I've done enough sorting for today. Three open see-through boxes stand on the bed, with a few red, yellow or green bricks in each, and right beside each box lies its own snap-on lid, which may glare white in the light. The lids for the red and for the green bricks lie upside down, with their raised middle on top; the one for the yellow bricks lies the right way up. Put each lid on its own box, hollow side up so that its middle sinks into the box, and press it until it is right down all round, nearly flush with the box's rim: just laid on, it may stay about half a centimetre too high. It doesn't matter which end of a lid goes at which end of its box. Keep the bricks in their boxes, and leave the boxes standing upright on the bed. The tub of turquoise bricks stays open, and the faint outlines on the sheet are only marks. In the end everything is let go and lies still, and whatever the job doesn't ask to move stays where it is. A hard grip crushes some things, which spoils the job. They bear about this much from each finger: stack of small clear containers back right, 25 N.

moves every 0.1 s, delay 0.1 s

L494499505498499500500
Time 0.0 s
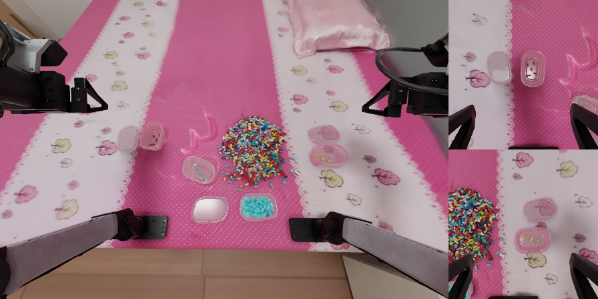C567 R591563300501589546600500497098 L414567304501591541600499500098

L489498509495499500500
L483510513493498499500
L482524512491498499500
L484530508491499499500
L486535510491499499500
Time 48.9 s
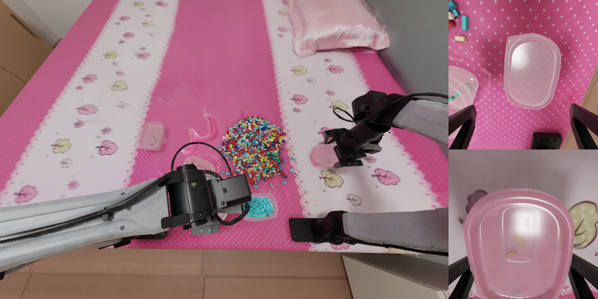C567 R601624295510599495505495400093 L485619250497600501507501400097

R493513495494499505500 L501509498499505500500
R493513495494499505500 L501509497499506500500
R493513495495499505500 L501508497499506500500
R493513495494499505500 L500505498499505500500
R493513495494499505500 L500502498499503500500
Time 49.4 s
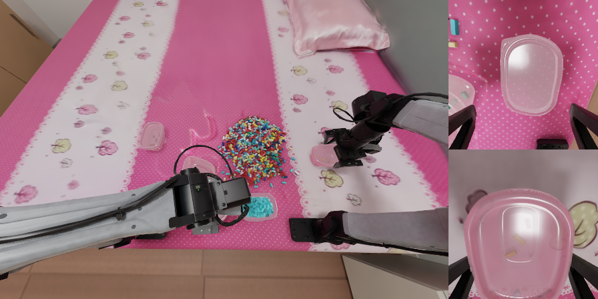C567 R601624295510599495505495400093 L486622249497600501502501400097

R493513494494499505500
R493513495494499505500 L499500498
R493513495494499505500 L498500498
R493513495494499505500 L498500498
R493513495495499505500 L498500498
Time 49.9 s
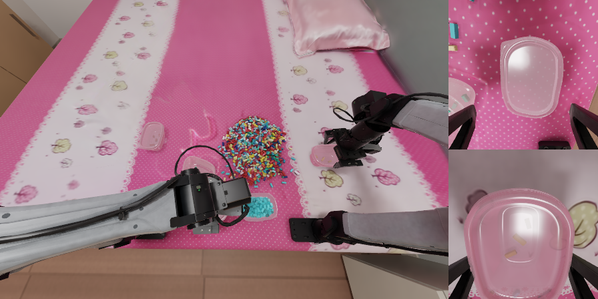C567 R601624295510599495505495400093 L486622249498600501501501400097

R493513495494499505500 L498500498
R493513495494499505500 L498500498
R493513494494499505500 L498500498
R493513495494499505500 L499500498
R493513495494499505500 L499500499
R493513495494499505500
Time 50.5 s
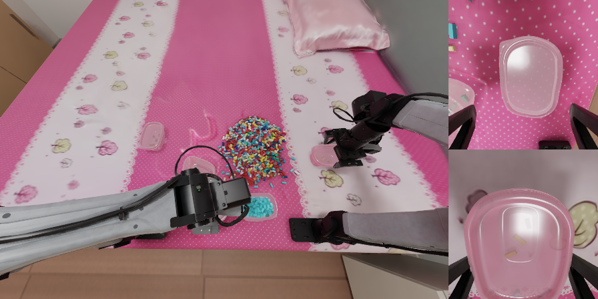C567 R601624295510599495505495400093 L486623249498600500500500400097

R493513495495499505500
R493513495495499505500
R493513495494499505500
R492513494494499505500
R496507497497499503500 L502512496502501500500
R500501500500500500500 L503523491504501501500
R500500499500500500514 L504532491505501501500
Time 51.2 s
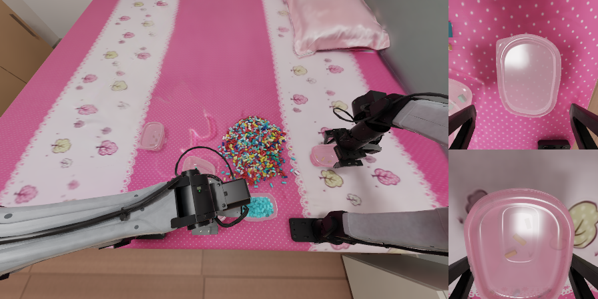C567 R601624295510599495505495400093 L485625247495600500498500400097

R499501499499500500505 L507532497505500499500
R499499499 L510525504505498496500
R499496499 L512519507505497495500
R499487499 L512510507505497494495
R499478500 L511504506504498495495
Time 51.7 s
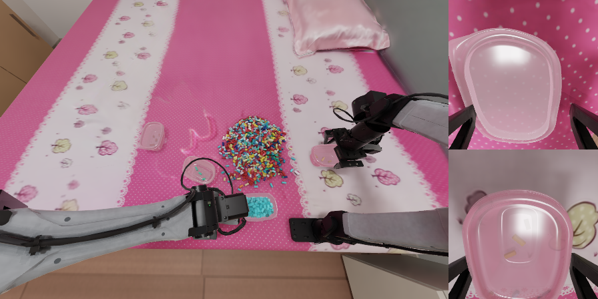C567 R601624295510599495505494400097 L484636244493600501496501400096

R490472504502492502500 L508501506504498496492
R481470506504484503500 L507500505504498497492
R471475505505477504500 L505500505504498498492
R463479506505473505500 L504500505503498498492
R460482509506472505500 L504500504503499498492
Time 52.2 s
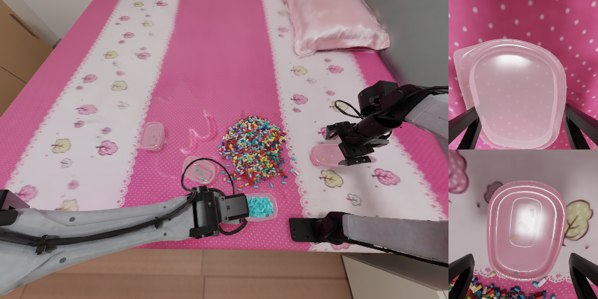C567 R595615296511599503522501403097 L486636245495600503497502400082

R460484509506472506500 L502500503502499499492
R460485510506472506500 L501490502500491497492
R460485510506472505500 L500481501499484495492
R460485511507472505500 L500471501498477493492
R459484512508472505500 L500464500497474491495
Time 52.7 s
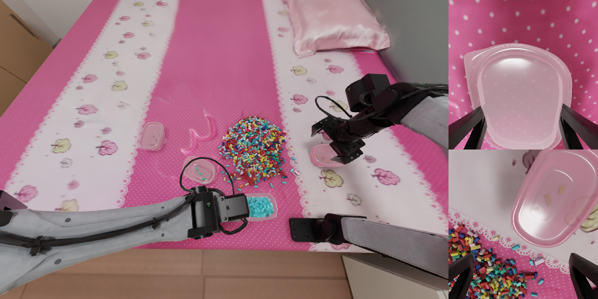C567 R582610298505599512554507416097 L486634246499600504508504400074

R460483514509472505500 L500462501496473490495
R459482516510472504500 L501462502495472490506
R459482518511472504500 L500462502494472490500
R458482518512472504500 L499462504494472490500
R458482518512472504500 L497463507494472490500
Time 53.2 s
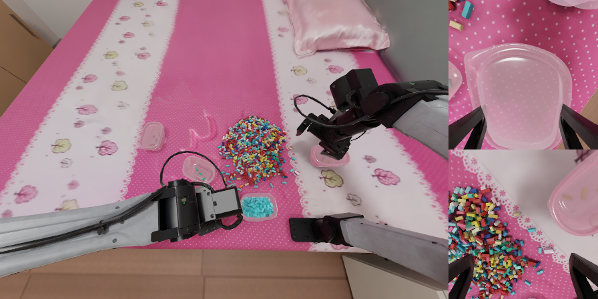C567 R569606300498598520579513440097 L486622248509600504541500409074

R457481518513472504500 L495464509494472490500
R457480519513471504500 L493467512494472490500
R456480519514471505500 L493469514494473490500
R456479519514471504500 L492472517494473489500
R455480519514471504500 L492473519494474488500
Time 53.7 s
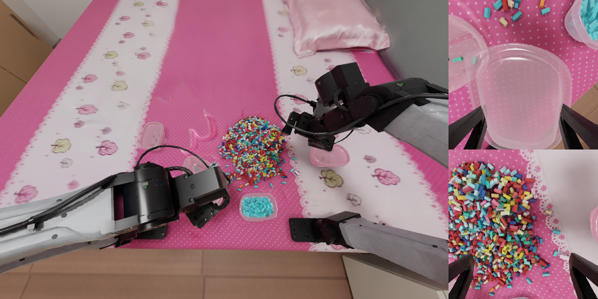C567 R556603303490595528594518472097 L483612254518598505570490430074

R454479519514471504500 L491475521495474488500
R454480519514471504500 L491477521495475487500
R453482518514471504500 L491480521495476487500
R453484518514471504500 L491481522495476487500
R452485518514471503500 L491484522495477487500
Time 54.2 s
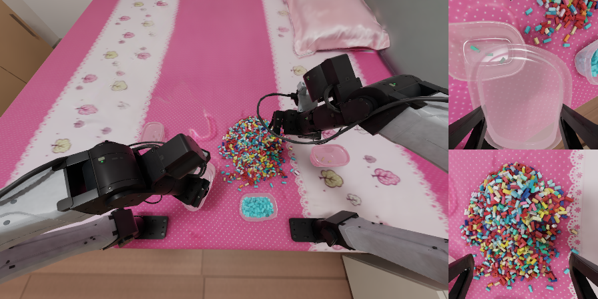C567 R543598307479591537598519507097 L477606265527596508589478459074

R451485519514471503500 L491485523496477486500
R450484519515471503500 L492486524496477485500
R450483518515471504500 L493487524497477485500
R450483517515471504500 L493488525497478485500
R449483517516471504500 L493488526497478484500
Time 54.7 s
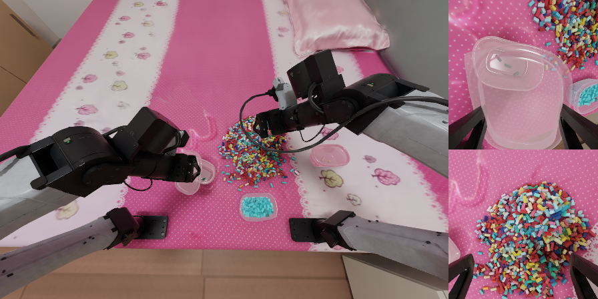C567 R530595310469586540590514541097 L471604275535593514594466493074

R448483517516471504500 L493488527498478483500
R447483516517470504500 L494487527499478483500
R447482516517470504500 L494487528499479483500
R447482515517470504500 L494486530499479483500
R447481514518471504500 L493487531500478482500
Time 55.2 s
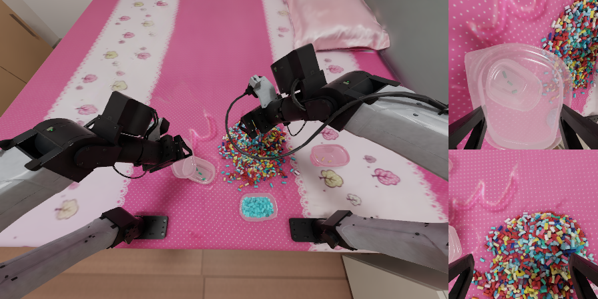C567 R517592314457580542573503569097 L464602287542588524585453525074

R447482513518471504500 L494488531500479482500
R447482512518471505500 L494490532499479482500
R446483512518471505500 L493489533500479482500
R446483512519471505500 L493489534500479482500
R445483511519470505500 L492489535501479482500
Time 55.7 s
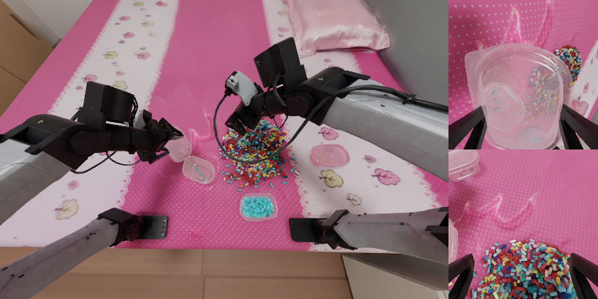C567 R503590318446574541549488587097 L458601298547581535563442551074

R446483510520470506500 L492488536501479481500
R446483509520471506500 L491488537502479481500
R446484508520471506500 L490487537502479481500
R445483507520471506500 L490487538503479481500
R445484507521471507500 L489486539503479480500
